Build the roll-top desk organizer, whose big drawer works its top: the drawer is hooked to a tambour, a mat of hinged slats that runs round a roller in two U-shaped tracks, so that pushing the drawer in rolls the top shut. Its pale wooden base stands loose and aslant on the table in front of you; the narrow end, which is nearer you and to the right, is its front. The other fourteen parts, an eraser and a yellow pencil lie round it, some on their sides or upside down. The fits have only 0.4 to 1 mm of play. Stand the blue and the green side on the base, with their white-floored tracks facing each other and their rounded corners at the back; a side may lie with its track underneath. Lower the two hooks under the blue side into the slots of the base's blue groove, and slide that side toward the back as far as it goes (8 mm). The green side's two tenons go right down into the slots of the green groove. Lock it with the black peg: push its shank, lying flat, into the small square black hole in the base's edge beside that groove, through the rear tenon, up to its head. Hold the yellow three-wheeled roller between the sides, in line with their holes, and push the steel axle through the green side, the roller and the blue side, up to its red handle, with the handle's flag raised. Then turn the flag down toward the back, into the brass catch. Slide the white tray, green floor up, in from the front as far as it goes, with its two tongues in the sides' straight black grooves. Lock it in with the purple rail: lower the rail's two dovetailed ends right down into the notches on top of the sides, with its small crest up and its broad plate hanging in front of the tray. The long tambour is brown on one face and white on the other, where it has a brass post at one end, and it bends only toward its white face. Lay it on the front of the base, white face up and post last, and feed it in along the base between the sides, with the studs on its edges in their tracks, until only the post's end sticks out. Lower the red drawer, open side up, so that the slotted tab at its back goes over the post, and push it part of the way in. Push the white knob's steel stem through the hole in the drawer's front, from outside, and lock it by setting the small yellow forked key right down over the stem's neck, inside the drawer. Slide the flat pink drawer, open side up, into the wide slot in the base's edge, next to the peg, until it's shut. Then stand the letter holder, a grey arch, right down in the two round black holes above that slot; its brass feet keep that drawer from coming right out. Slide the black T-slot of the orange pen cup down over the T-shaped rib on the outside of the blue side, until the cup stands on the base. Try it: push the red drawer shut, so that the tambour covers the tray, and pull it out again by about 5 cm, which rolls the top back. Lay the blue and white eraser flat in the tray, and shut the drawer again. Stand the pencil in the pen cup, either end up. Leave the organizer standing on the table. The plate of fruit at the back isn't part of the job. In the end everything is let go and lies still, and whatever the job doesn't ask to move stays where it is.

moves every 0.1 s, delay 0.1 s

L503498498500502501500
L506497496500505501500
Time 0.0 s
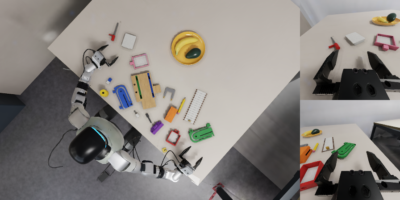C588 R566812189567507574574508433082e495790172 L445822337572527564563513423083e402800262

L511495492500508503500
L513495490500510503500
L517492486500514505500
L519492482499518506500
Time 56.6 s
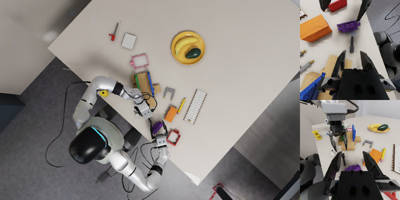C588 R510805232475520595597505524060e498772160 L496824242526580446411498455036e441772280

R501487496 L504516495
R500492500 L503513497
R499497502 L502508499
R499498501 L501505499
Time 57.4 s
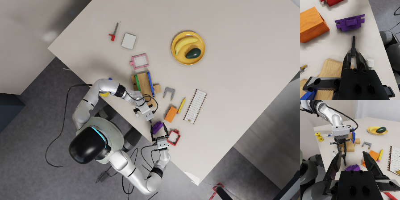C588 R511802231475519595597505525060e498769159 L498829240526580447411499454013e442775278

L500501499499500500488
L499501500500500500488
L499491500
L499482500
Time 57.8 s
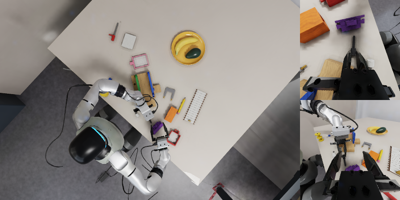C588 R510802231475519595597505525060e498769159 L497829240526580447411499455013e442774279

L498470502500497500490
L497462502498494499490
L493459507498489499490
L491458508498487498490
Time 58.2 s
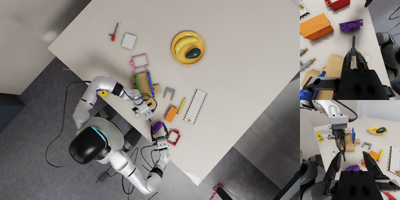C588 R510802231475519595597505525060e498769159 L496820243529581449413500450013e439770281

L490461508498487498490
L487464510498486498490
L483467515498484498490
L486474513498487498490e476494506
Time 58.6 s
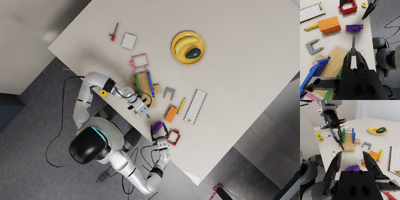C588 R510802231475519595597505525060e498769159 L491807250541580456426501433013e430763286

L484479514498487498490e472497504
L480482519498484498490
L483486518499487498490
L482490515498487498490
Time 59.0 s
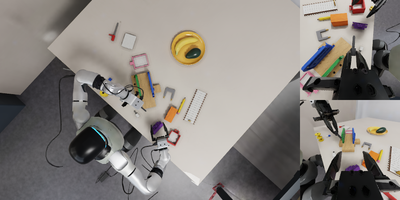C588 R510802231475519595597505525060e498769159 L484802258549579464440502420013e419761287

L479493519498485497490
L481494519498486498490
L482495516498488497490
L480497519498486497490
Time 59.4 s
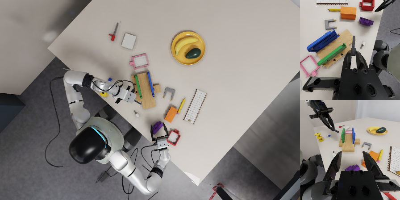C588 R510802231475519595597505525060e498769159 L478801264555578471452501412013e408759286

L481499520499487497490
L483500518499487496490
L481504521499485496490
L483504521500487497490
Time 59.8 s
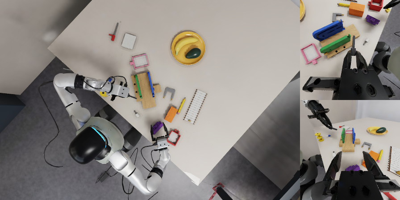C588 R510802231475519595597505525060e498769159 L470802271560577480468500405013e398756282

L485507519499487497490
L483513522499485497490
L483513521499486498490
L487516520500486497490
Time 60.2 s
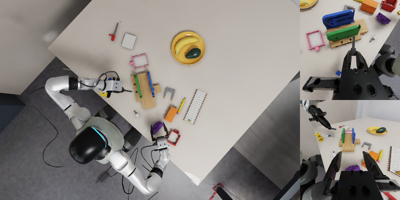C588 R510802231475519595597505525060e498769159 L463806278565576490485499401013e391752277

L488522523500484498490
L488522521500485499490
L492524519500486499490
L494527516500487499490
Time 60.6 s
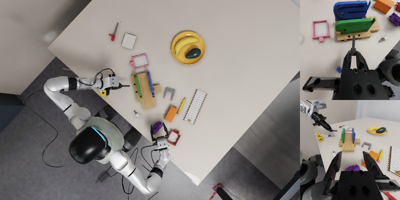C588 R510802231475519595597505525060e498769159 L459813285568574502504499400013e390753276

L495529514500488499490
L494522513501490500490
L496518510501493500490
L497516508501495501490
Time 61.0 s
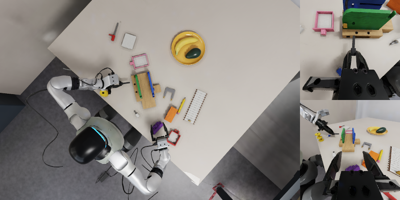C588 R510802231475519595597505525060e498769159 L459820289568573509515498401013e391758278

L498515506500496501490
L498513505500496501490
L497511504500496501490
L497509503
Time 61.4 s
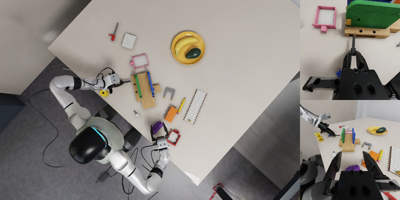C588 R510802231475519595597505525060e498769159 L459825290568573512520498402013e392762279

L498508503
L500508503
L500509503
L498507502
